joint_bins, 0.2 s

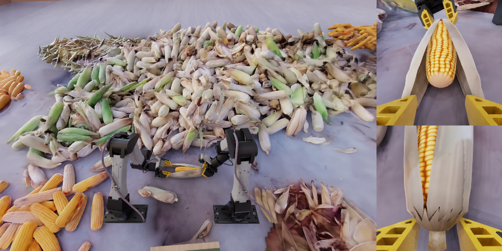R joints 5 124 52 -34 -43 -77, 240 -134 35, -25 67 -70, 91 -8 -40, 36. L joints -7 137 40 24 76 72, 257 80 34, -4 -97 -23, -100 4 1, 47. Camera -126 -64 943, 63 3 -77, 1 -100 -3

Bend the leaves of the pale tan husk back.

128 128 128 128 128 128 0 126 130 127 138 129 121 207
